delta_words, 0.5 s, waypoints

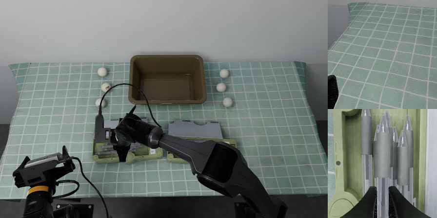R -145 800 234, -26 97 4, -7 -6 100, 10. L -339 689 168, -31 43 85, 95 5 32, 99. Camera 871, 1 91 43, 100 -1 0

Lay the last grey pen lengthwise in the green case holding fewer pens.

R left 1 down 3 near 2 tipaway 0 close 10 L right 0 tipaway 0 open 1
